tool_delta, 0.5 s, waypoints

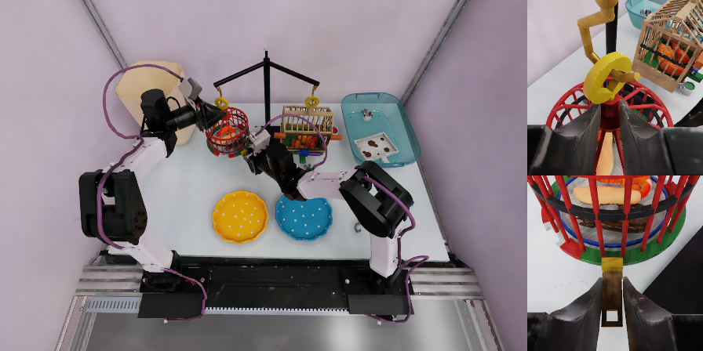R -75 717 508, -66 22 71, 74 2 68, 17. L -151 582 583, 83 7 55, 55 -2 -83, 16. Camera 849, -2 86 51, 100 3 0

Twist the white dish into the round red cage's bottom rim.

R500500500500500500519 L500497499502500499484
